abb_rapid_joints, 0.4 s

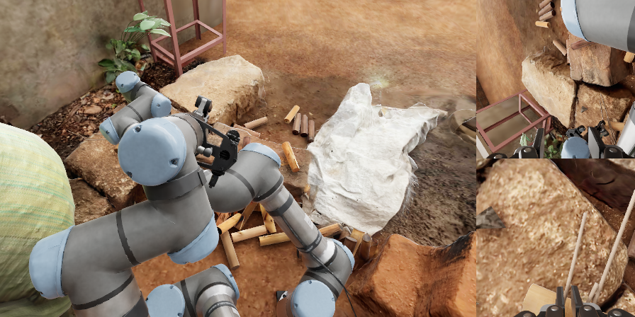R joints -39 -142 -35 -95 81 128, 654 312 198, 10 -13 -99, -97 -23 -7, 11. L joints -68 -46 -95 -86 69 130, 316 91 628, 73 -10 -68, -59 40 -70, 46. Camera -103 31 1100, 57 -4 -82, -3 -100 3
T_ROB_R: MoveAbsJ [-39.0,-141.9,-34.8,-94.9,80.7,127.6], vmax, fine, tool0;
T_ROB_R: g_MoveTo 10.7;
T_ROB_L: MoveAbsJ [-68.0,-45.6,-94.7,-86.2,69.0,129.6], vmax, fine, tool0;
T_ROB_L: g_MoveTo 46.4;

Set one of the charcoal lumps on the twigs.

T_ROB_R: MoveAbsJ [-39.0,-142.4,-29.9,-99.3,80.7,127.6], vmax, fine, tool0;
T_ROB_R: g_MoveTo 10.4;
T_ROB_L: g_MoveTo 46.8;
